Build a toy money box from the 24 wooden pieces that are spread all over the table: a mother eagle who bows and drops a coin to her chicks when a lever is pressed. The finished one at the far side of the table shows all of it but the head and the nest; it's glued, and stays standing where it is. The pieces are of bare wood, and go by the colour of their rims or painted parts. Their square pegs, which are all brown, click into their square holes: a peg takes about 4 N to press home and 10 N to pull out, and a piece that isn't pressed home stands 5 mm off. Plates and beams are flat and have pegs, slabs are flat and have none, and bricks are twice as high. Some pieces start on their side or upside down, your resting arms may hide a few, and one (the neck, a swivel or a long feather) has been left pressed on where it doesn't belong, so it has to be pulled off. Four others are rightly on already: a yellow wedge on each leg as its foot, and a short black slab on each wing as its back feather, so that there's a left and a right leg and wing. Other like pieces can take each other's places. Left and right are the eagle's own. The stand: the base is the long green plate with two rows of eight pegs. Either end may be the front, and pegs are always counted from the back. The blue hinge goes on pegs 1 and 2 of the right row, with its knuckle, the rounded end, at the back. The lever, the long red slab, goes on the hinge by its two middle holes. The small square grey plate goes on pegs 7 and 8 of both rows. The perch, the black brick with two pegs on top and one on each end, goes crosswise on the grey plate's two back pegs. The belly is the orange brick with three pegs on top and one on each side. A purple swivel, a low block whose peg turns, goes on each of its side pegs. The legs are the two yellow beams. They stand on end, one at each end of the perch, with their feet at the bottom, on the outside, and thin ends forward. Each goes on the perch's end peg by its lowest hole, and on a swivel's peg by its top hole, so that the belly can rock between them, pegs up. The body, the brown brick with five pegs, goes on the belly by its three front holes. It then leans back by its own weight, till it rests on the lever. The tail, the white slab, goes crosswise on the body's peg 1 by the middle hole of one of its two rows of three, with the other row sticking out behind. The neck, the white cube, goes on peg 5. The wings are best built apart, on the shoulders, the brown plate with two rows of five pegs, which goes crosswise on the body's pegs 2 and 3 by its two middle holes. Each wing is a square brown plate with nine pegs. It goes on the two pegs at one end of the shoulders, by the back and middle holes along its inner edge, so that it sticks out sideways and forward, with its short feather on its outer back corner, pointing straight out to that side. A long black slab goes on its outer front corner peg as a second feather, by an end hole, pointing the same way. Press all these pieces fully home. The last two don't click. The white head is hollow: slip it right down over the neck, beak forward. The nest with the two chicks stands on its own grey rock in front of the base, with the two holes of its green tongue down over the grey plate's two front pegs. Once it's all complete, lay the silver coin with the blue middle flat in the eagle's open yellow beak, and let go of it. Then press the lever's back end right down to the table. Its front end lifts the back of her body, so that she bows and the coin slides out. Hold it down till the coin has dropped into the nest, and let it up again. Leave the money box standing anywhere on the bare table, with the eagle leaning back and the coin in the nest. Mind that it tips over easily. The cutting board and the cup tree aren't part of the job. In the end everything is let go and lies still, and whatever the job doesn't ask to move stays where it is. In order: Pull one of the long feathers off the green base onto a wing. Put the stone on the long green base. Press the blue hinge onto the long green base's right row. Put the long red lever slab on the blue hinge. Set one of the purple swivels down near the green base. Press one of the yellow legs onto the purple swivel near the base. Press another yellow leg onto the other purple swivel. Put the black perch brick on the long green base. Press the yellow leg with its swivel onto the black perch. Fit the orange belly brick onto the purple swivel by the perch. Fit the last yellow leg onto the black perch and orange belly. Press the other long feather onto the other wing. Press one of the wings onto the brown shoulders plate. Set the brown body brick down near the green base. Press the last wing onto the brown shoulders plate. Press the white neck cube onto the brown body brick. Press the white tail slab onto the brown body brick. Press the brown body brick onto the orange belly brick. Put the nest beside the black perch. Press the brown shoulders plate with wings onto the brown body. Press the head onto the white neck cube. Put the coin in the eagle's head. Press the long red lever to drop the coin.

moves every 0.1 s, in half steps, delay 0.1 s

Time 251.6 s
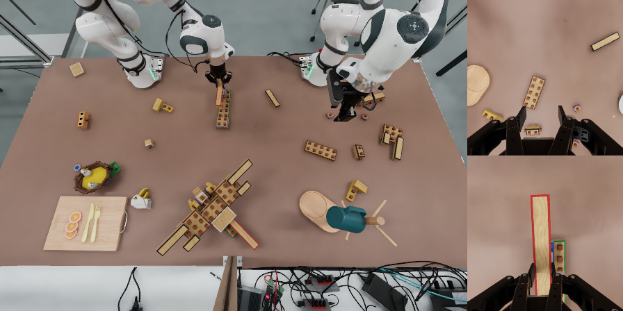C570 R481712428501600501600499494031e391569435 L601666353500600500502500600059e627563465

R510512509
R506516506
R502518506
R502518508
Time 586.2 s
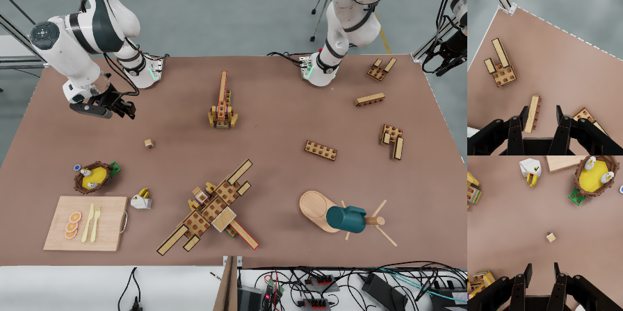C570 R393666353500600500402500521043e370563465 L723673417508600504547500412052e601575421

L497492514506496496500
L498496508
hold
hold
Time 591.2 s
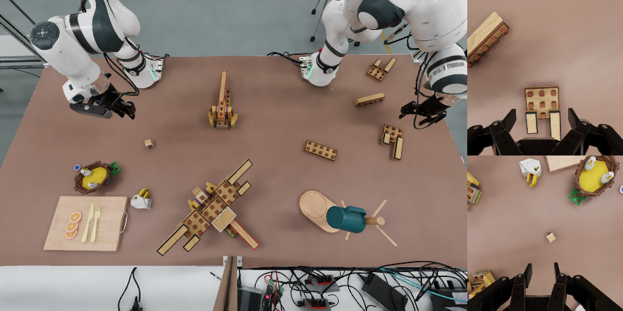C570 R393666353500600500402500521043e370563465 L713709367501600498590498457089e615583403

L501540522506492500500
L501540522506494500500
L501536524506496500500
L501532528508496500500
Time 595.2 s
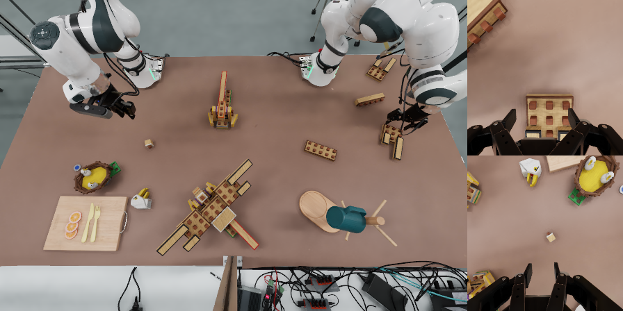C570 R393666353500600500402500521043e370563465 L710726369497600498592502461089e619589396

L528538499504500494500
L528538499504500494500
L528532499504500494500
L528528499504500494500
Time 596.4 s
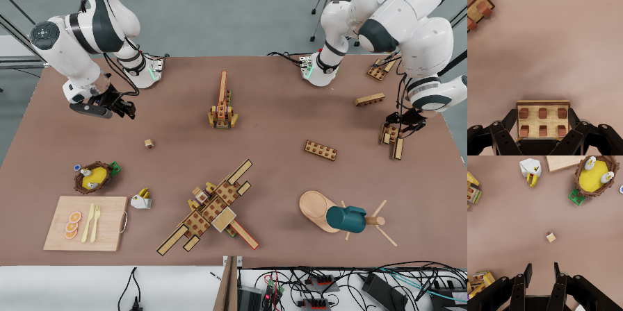C570 R393666353500600500402500521043e370563465 L713731369500600500592500460089e620594391

L498496498
L494492498
L494492498
L494492500
L492492500
L492492500
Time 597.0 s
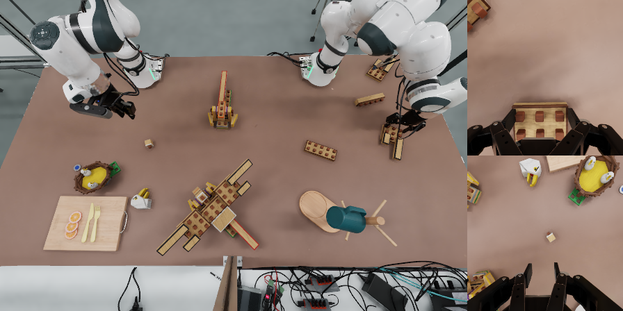C570 R393666353500600500402500521043e370563465 L714732369501600501592499460089e620596390

L492492500
L494494502
L494496504
L496498508
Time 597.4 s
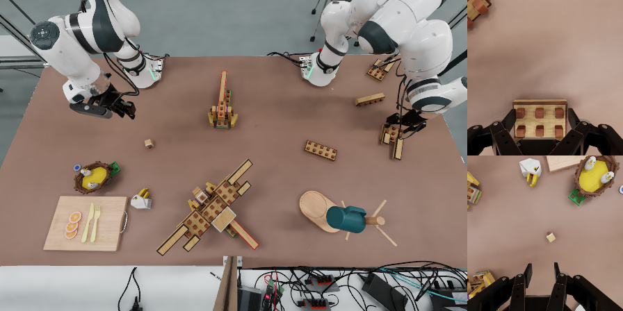C570 R393666353500600500402500521043e370563465 L714732368501600500592499461089e621595391

L497500510
L497500510
L500500506
hold
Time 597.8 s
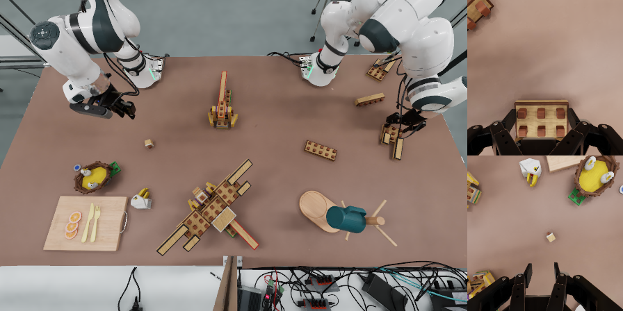C570 R393666353500600500402500521043e370563465 L713731369500600500592500461089e621594391

hold
hold
L500500500500500500494
L500500500500500500494
L500500500500500500494
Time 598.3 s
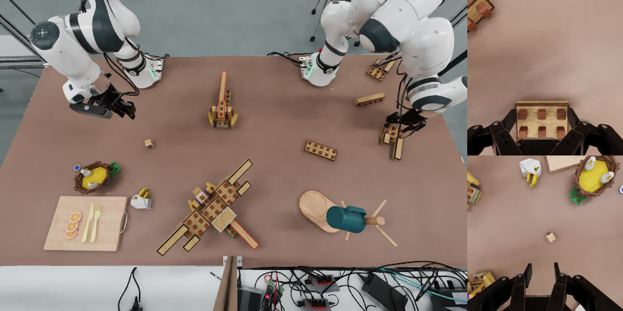C570 R393666353500600500402500521043e370563465 L713731369500600501592500461086e621594391

hold
hold
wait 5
L500500498500500500460
L500500498500500500460
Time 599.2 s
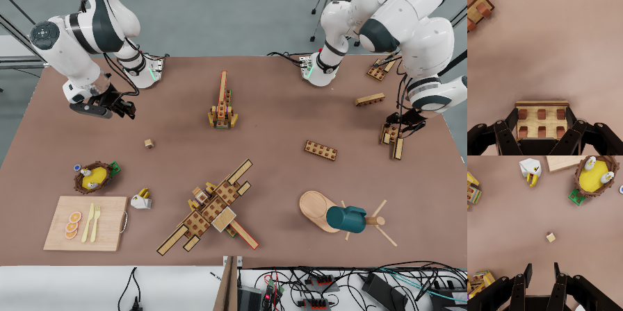C570 R393666353500600500402500521043e370563465 L713731369500600501592500461083e621594391

L500500498500500500460
L500500498500500500460
L500500498500500500460
L500500498500500500460
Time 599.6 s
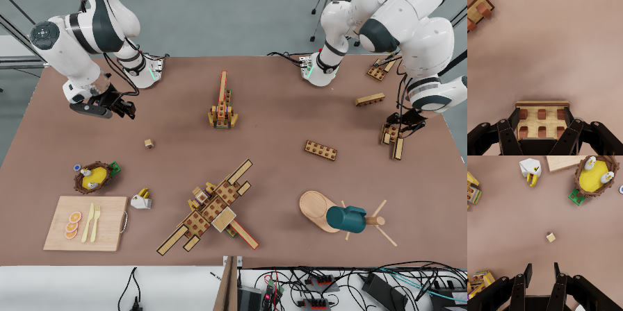C570 R393666353500600500402500521043e370563465 L713731369500600501592500461077e621594391

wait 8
L500494498
L500488498
L500474498
L498462500
L486444491500504504490
L473432485502506506490
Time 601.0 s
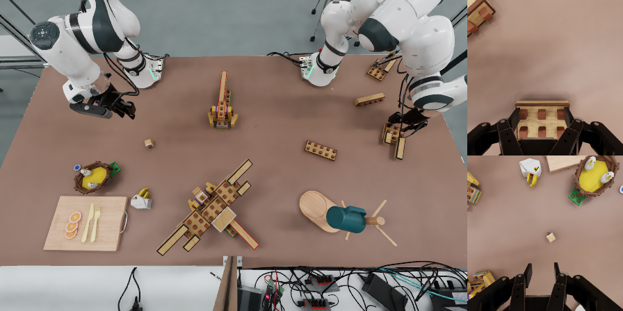C570 R393666353500600500402500521043e370563465 L714728369501600501592499460077e619593392

L450436469503512510490
L432444456505518512490
L423452446507522512490
L421462442509526513490
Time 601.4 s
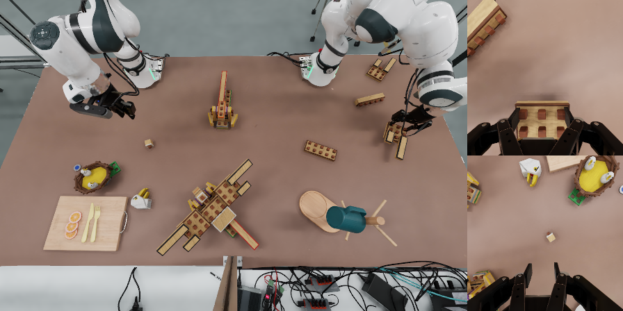C570 R393666353500600500402500521043e370563465 L709720366498600504590503456077e616589396

L423466438509528511490
L425468438509528511490
L444474451508522508490
L442476451506524508490
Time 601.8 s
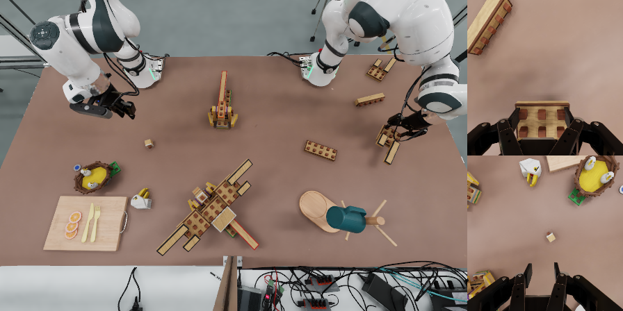C570 R393666353500600500402500521043e370563465 L696716357493599510582511443077e611587399

L438476453506526508490e493488514
L429476446505530510490e493486516
L436480453504526508490
L430482450502526508490
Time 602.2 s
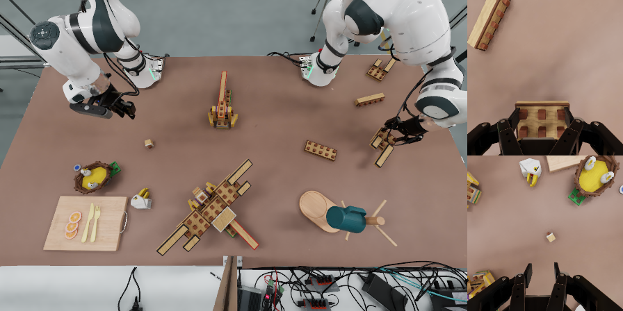C570 R393666353500600500402500521043e370563465 L688713352492599514575516435077e608587400

L424484452502528508490
L414484450503532510490
L430486458502528508490
L428488460502532508490
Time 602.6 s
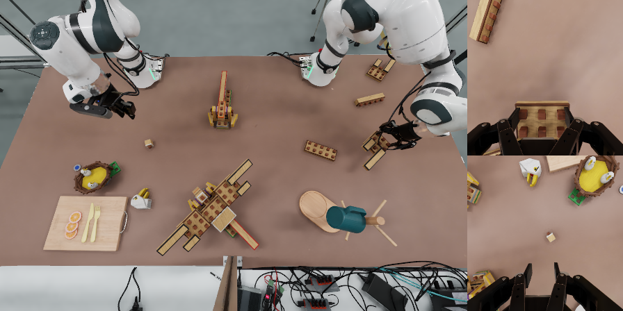C570 R393666353500600500402500521043e370563465 L677711344491598517564519426077e605586403

L426490462500534508490
L414490461500540508490
L434490469500530508490
L427492472500532508490
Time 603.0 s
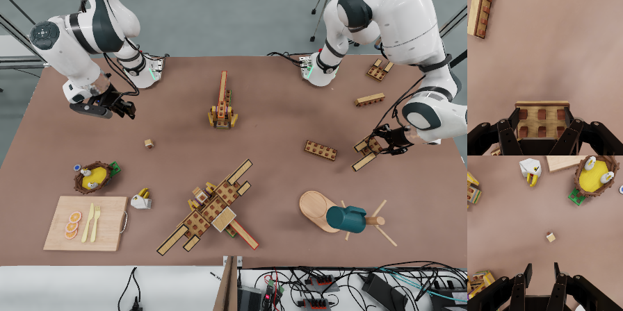C570 R393666353500600500402500521043e370563465 L668711340492598519554521418077e603585404

L423494476498536508490
L415494476498540508490e499480524
L403496477496542508490
L397498477492544506490
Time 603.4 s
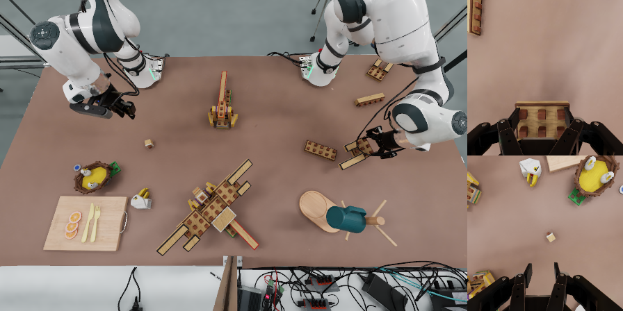C570 R393666353500600500402500521043e370563465 L657710336493598520541522411077e601584407

L401498479492542506490
L400502491490544505490
L402506501490544505490
L404508505490542505490
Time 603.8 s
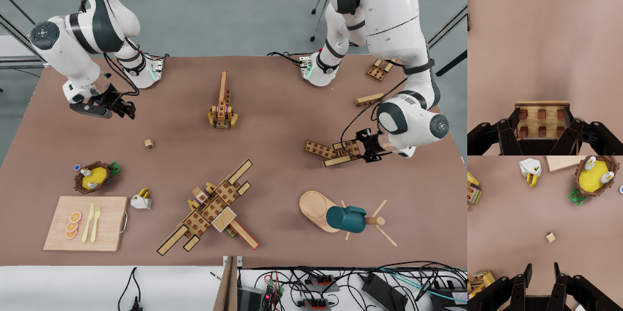C570 R393666353500600500402500521043e370563465 L642710332495598519523520405077e598582411

L401508513488542505490
L401508515488542505490
L401506519488542503490
L401506523488542503490
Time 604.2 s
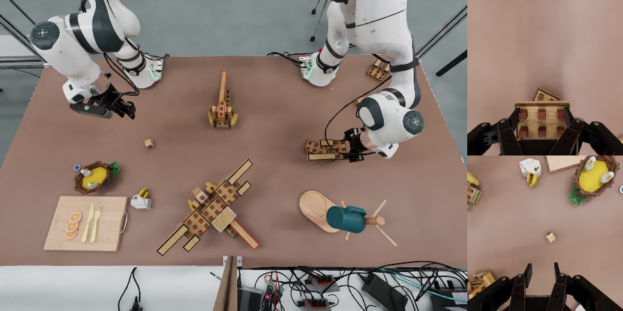C570 R393666353500600500402500521043e370563465 L627711332499599514502515401077e596579418

L401506525486542505490e525464549
L400508527486542505490e530464548
L429504522490530505490
L433506525490528505490
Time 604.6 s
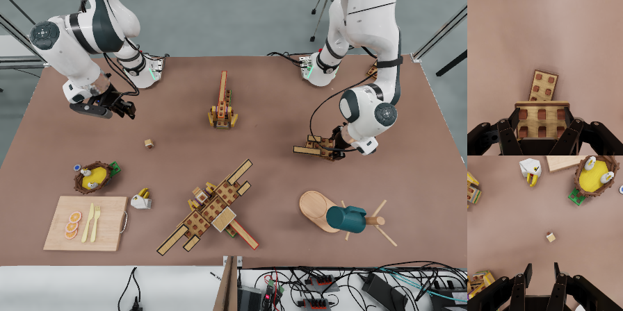C570 R393666353500600500402500521043e370563465 L612712335502600509484509402077e595576424

L441508523490526505490
L441512523490526505490
L443514523490526503490
L455510520492522504490
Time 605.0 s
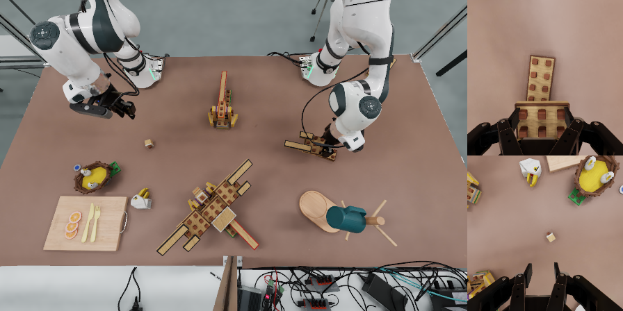C570 R393666353500600500402500521043e370563465 L604713338501600504474505404077e597574428

L467512514494518504490
L477514511496514504490
L484516507496512504490
L486518505496510504490
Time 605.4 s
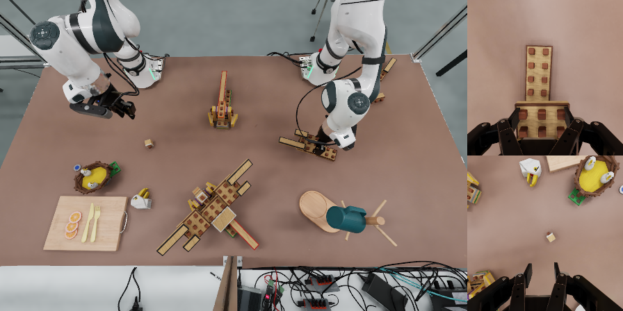C570 R393666353500600500402500521043e370563465 L599715340502600502468503405077e596573429

L486518503496508504490
L486520501496508504490
L488520499496506506490
L492518498498506504490
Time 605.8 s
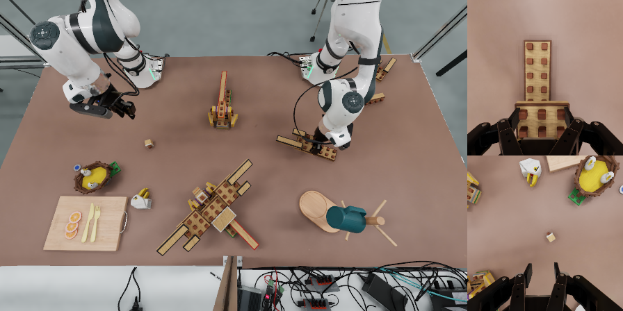C570 R393666353500600500402500521043e370563465 L596717341502600501464502407077e596573430

L498514498498504504490
L502512494
L504510494
L504510494
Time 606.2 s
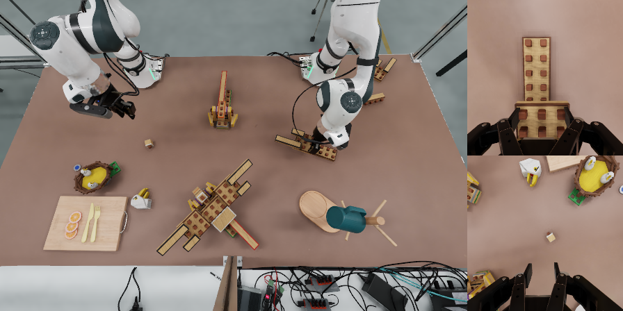C570 R393666353500600500402500521043e370563465 L595718342502600501464501407077e595574429

L502510494
L504510496
L504508496
L504506498
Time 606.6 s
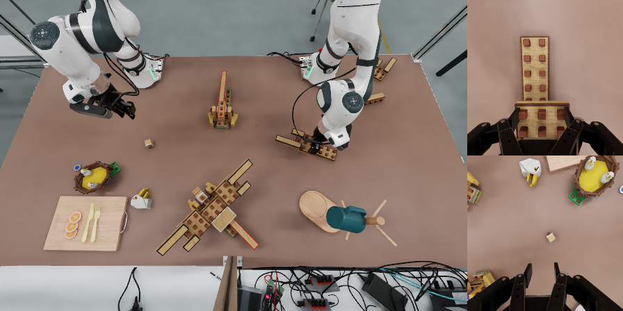C570 R393666353500600500402500521043e370563465 L595719341500600500463500407077e596574429

L502504498
hold
hold
hold
